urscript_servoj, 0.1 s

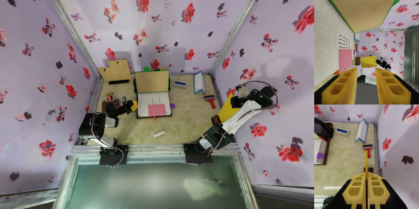R joints -54 78 93 -79 -30 -50, 232 -487 315, 62 -3 -78, 3 -100 6, 3. L joints -2 90 17 73 61 -91, 295 145 176, 44 -90 -1, 2 1 100, 34. Camera -167 -2 963, 50 -1 -86, -2 -100 0
servoj([-0.9445, 1.3601, 1.6307, -1.3753, -0.5181, -0.8769]) # right
rq_move(247) # right
servoj([-0.0421, 1.5772, 0.2921, 1.2806, 1.0665, -1.5902]) # left
rq_move(161) # left

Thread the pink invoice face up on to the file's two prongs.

servoj([-0.9440, 1.4112, 1.6259, -1.3692, -0.5219, -0.8747]) # right
rq_move(255) # right
rq_move(162) # left
